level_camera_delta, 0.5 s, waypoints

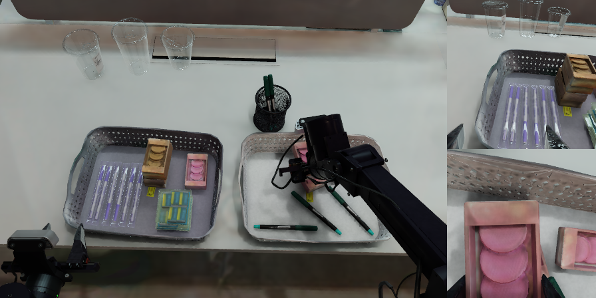R 206 769 392, -1 89 46, 99 -7 15, 50. L -293 711 222, 3 25 97, 100 -6 -1, 61. Camera 870, 1 87 49, 100 -1 0

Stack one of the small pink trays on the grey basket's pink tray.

R501497500500501499494 L502500500500501500501
